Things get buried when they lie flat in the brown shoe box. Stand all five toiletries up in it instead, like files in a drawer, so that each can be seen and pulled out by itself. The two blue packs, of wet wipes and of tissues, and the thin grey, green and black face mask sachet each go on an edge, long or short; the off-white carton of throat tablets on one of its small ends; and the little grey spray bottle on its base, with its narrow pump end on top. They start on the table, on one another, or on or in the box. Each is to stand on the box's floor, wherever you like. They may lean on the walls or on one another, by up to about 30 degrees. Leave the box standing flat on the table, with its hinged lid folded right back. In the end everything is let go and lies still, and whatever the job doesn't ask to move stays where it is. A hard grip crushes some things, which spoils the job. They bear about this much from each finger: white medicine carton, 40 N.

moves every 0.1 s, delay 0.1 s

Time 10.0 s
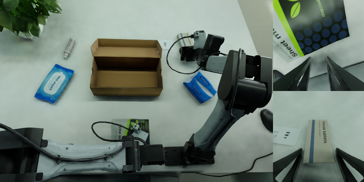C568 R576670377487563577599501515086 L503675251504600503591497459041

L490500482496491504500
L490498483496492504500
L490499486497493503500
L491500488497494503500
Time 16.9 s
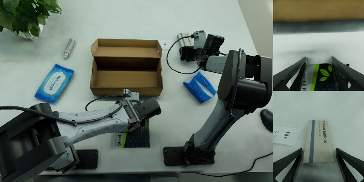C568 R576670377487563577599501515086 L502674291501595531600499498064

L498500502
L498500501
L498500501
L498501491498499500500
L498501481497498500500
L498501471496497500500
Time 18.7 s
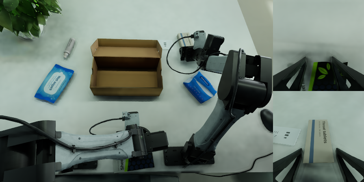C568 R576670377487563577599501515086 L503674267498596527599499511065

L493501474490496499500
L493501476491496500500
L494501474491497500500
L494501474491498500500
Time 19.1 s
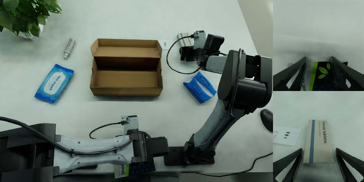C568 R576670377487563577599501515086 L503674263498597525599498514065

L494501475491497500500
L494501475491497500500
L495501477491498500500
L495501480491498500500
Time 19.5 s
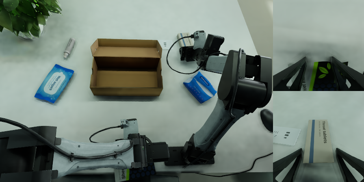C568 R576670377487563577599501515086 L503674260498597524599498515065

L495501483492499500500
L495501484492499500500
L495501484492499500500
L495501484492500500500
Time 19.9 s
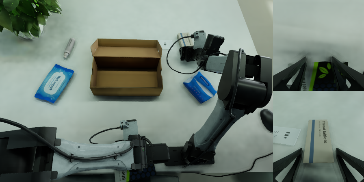C568 R576670377487563577599501515086 L503674260498597524599498516065

L496501484492500500500
L495501484492500500500
L496501484492500500500
R500500500500500500495 L496500486493500500495
R500501500500500500495 L497499488494500500495
R500501500500500500493 L497499488494500500493
R500500500500500500493 L498499489495500500495
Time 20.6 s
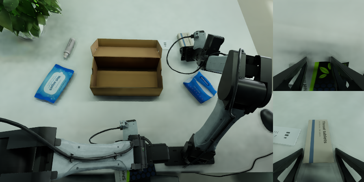C568 R576670377487563577599501515079 L502674260497597523599499517059

R500501500500500500493 L498499489495500500500
R500500500500500500493 L499499490495500499500
R500500500500500500493 L499489492495501499500
R500501500500500500493 L499478494495501500500
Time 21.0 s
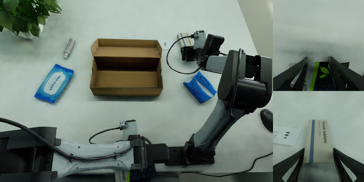C568 R576670377487563577599501515069 L502674259497598522599499517056

R500490500500500500493 L497468500496502498500
R500479500500500501493 L498460505498503495500
R496470496496503504493 L489462517500505491500
R492459492494506506493 L481466525502506490500
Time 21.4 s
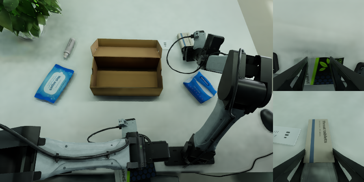C568 R575670377487565575599503515061 L502666260502598519598495517056

R489452489493509508493 L475472529504508489500
R486450486492511508493 L471479530505510492500
R485455482491512509506 L472482531506511492500
R485462477489513509500 L474483532507512492500
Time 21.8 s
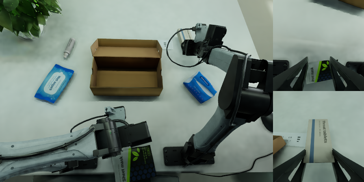C568 R570657375486569571599512508059 L493659271514596524597482516056

R491474480491511507500 L483488521506512495500
R491473480491512506500 L485488520507512495500
R490471480491513506500 L485489523507512494500
R486464479491514507500 L479487531509511492500
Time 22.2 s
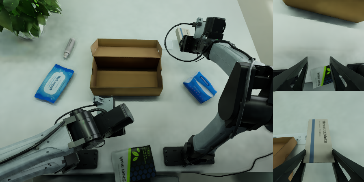C568 R566652370487576564598519497059 L485656279519594528597478512056

R490466483495511505500 L489487523508511492500
R492466483495512505500 L493486523510513493500
R492470480493513506500 L492487527511514493500
R488468479491514507500 L485486535513511492500
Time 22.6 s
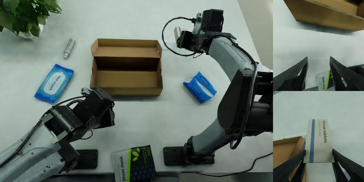C568 R561645367488579560596525486059 L477654287524592532596472509056

R491471482494511505500 L492486526512511493500
R492470481495511505500 L496485527514514493500
R493471479494513506500 L494485531515514493500
R489469478492514507500 L486484539517511493500
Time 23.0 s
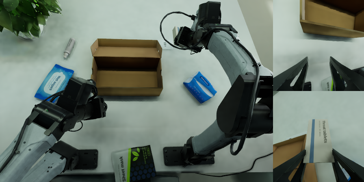C568 R556640363488583554592530475059 L470653295528588538594468506056

R492471483495511505500 L494485530515511494500
R492472482495512505500 L496485531517513495500
R493475479494513506500 L493485535518512496500
R490472478492514507500 L485483542520509497500
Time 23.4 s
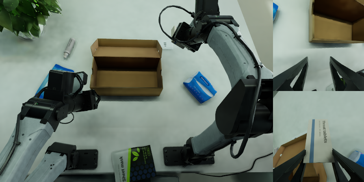C568 R552635360487586550587534464059 L463653303532585543593464501056

R494475482495511505500 L492483534518509498500
R494476482495511505500 L492482536520509499500
R494480480493512506500 L489480540521509500500
R490477479492513507500 L481481547523506501500
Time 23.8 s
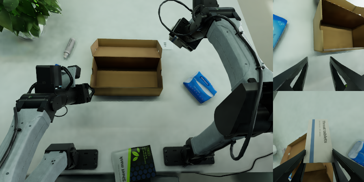C568 R548630357485588546581537454059 L457653311533580549593464497056

R493479484494510505500 L488480539520507501500
R493484483492510506500 L488477541522507503500
R493489481490511507500 L482479545522505505500
R490489481489512509500 L474480553524503507500
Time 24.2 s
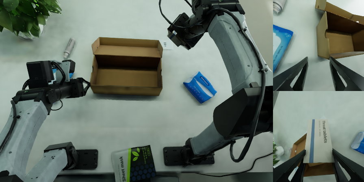C568 R545623355484589544573540445059 L452654319535576555593464492056

R492493484491509507500 L480478544521503507500
R491494484490509507500 L482473546524504508500
R491494483489510507500 L480470550525504509500
R488492483488511509500 L474474555525502510500
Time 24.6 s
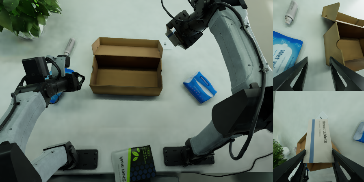C568 R542621353481590539565542436059 L445656328530573562595469491056

R491494484490509507500 L480474545522502508500
R492495483490509507500 L480473546523503510500
R491495483489510507500 L477474549523502513500
R489493483488511509500 L471477554524501515500
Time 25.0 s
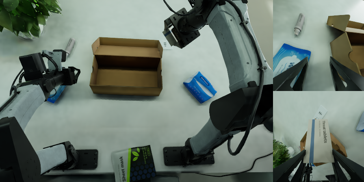C568 R538618351476591534555541428059 L439658337525569568596476489056

R492495486490508507500 L477476544521501513500
R492496484489508507500 L476475545521501513500
R491497483488509508500 L474476548521501514500
R488495483487510509500 L469480554520500515500
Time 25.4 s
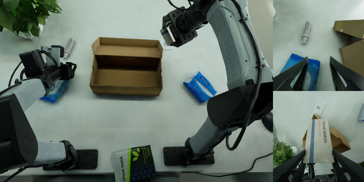C568 R535616349472591529545540420059 L432661346519565574598485488056

R491497485490507507500 L476479543518500513500
R489497483488509509500 L477481542516501510500
R487497481485511511500 L478484543515502508500
R489497484487509509500 L480484538514502507500
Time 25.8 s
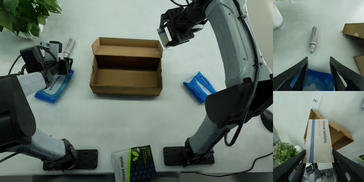C568 R531615347465591524535536414059 L426664355513563577599492489056

R486498483485510510500 L488481527512502506500
R484500481483511512500 L495474518512503505500
R480502479481512514500 L497471517512503505500
R478504478479513515500 L497471517512503505500
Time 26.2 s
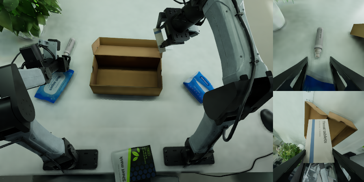C568 R526615345457589517522529407060 L423667358512562577599493490056

R476508477478513515500 L497472516511503504500
R477513477478512514500 L498475514510503504500
R483514480480509511500 L499480510508502502500
R486511484485508509500 L500487505505502501500
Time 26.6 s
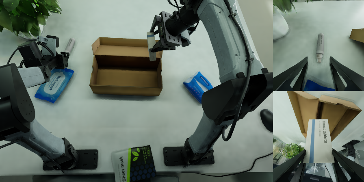C568 R520618340447585507508513401060 L422662361512557581599498487056

R489508487489506507500 L500492501
R491510486490505505500 L500494500
R492506486492504504500 L500496500
R493503487494503504500
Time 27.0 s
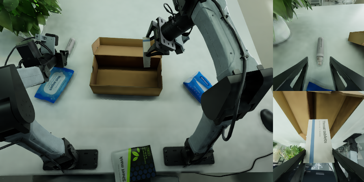C568 R516622339443582502502505400060 L422659362512555583599499486056

R494501487494503504500
R495500486495503504500 L500502499
R495498486495502504500 L500502499
R497496486496501503500 L500502499
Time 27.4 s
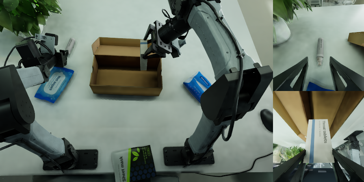C568 R514626338441581500499500400060 L422659362512554583599499486056

R499492487
R500492487 L500502499
R501493487
R501493487
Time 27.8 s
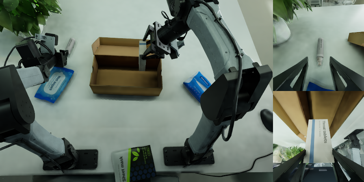C568 R514625339440580500499499400060 L422659362512554583599499486056

R501493487
R502493488
R501494490
R501497492
